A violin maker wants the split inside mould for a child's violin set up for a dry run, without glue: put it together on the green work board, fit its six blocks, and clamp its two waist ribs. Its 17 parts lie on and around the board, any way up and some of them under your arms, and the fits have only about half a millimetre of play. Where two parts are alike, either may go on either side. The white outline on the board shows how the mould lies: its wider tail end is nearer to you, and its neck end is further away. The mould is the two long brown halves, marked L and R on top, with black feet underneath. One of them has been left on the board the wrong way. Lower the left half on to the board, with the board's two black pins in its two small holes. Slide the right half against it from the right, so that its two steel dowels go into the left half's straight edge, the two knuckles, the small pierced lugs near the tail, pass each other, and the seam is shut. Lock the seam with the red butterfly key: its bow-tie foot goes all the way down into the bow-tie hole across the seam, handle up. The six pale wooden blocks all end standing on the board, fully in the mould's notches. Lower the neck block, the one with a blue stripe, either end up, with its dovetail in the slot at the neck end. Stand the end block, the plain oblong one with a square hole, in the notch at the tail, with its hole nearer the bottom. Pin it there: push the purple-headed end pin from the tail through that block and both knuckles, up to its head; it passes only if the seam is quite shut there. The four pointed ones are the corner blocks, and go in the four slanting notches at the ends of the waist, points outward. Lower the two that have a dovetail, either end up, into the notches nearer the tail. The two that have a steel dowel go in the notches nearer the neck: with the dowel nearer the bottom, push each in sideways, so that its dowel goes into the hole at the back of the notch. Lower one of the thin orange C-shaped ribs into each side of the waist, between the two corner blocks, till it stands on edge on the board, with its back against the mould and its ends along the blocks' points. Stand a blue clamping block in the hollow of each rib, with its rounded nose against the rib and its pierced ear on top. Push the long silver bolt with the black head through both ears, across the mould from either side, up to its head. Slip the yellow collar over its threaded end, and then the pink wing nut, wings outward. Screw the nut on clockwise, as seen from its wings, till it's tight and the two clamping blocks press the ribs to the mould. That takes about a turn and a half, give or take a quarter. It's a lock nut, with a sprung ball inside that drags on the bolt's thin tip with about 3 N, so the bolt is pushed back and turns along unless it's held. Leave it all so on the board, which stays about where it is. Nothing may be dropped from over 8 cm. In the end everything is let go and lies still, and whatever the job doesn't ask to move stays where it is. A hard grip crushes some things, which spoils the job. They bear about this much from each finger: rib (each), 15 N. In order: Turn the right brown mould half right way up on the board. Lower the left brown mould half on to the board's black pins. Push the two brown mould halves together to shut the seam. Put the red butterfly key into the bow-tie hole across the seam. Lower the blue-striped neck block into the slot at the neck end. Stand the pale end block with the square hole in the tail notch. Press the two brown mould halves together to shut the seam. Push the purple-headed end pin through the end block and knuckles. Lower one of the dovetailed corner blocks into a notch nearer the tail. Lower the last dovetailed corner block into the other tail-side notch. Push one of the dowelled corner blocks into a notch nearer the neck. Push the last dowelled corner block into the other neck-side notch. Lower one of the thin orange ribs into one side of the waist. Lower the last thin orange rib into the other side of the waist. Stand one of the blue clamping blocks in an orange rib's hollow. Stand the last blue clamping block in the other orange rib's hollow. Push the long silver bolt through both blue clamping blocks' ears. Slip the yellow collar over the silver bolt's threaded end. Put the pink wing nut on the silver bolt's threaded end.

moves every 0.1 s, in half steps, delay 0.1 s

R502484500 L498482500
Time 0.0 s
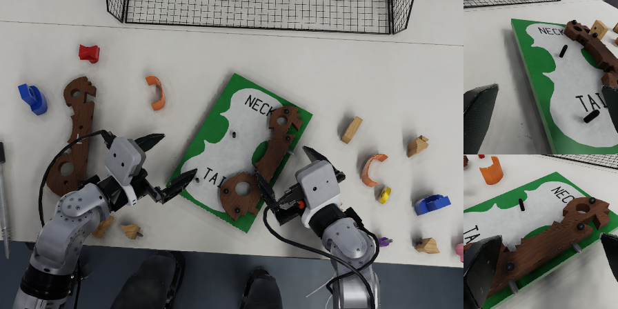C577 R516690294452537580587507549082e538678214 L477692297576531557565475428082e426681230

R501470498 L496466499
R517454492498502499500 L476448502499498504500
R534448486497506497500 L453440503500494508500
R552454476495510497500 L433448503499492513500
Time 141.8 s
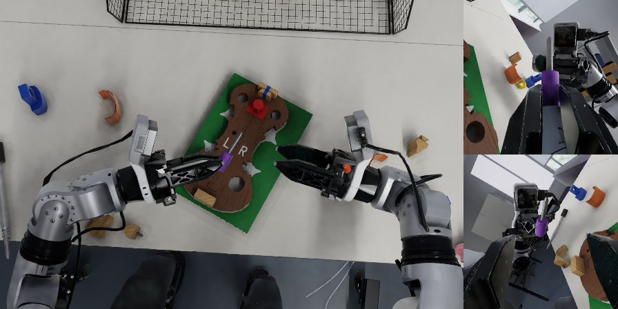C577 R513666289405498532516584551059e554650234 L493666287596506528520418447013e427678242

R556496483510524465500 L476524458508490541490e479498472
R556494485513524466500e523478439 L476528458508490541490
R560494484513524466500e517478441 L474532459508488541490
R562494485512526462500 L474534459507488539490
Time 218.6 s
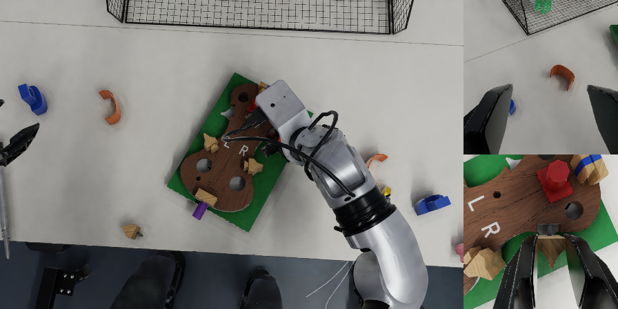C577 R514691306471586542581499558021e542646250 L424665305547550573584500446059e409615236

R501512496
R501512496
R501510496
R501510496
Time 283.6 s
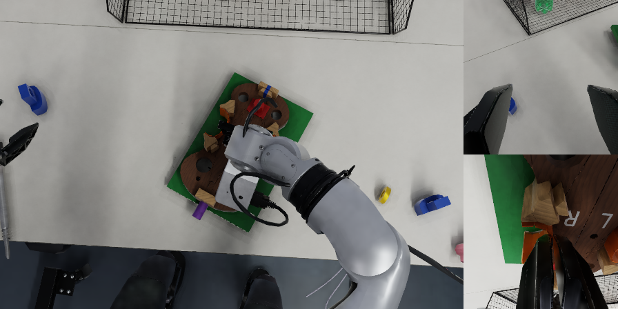C577 R507692300509597523408499539003e533634257 L423665305547550573584500446059e402651230

R500508500
R500508500
R500504500
hold
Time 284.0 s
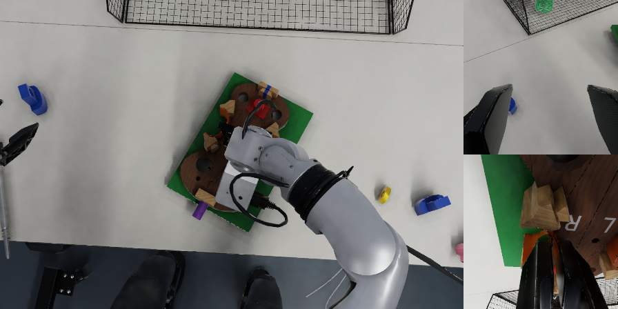C577 R507693300509597524408499539003e533635257 L423665305547550573584500446059e402651230

R501504498
R501504498
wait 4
R500500500
hold
hold
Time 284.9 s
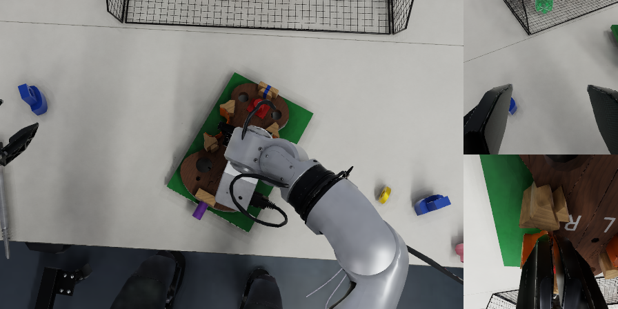C577 R507693300509597524408499539003e533635257 L423665305547550573584500446059e402651230

hold
R500500500500500500514
R500500500500500500514
R498498500500500500510
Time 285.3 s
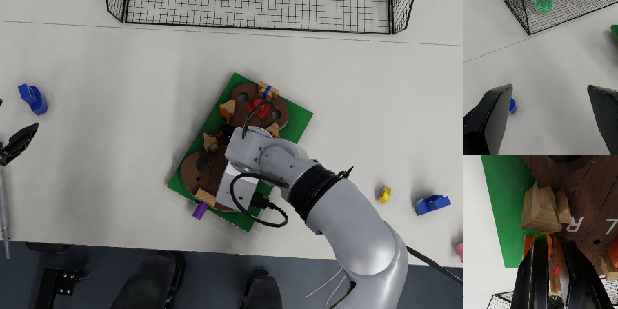C577 R507694300509597523408499539015e533635257 L423665305547550573584500446059e402651230

R498496500
R499496502
R499496502
R499496502
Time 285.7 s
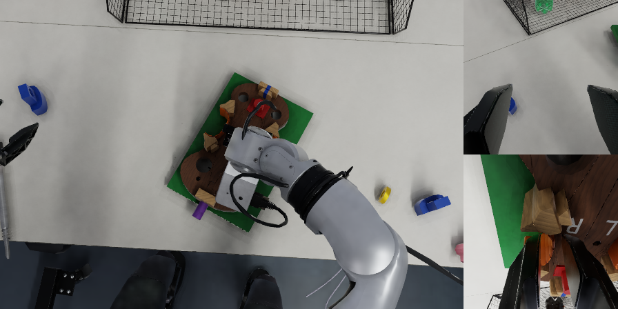C577 R507694300509597523408499539017e533635257 L423665305547550573584500446059e402652230

R498480499 L493512506500484500472
R497462495 L489522513500468498472
R499452488501504506500 L490530517500458498483
R505452485500510510500 L491536516498458499500
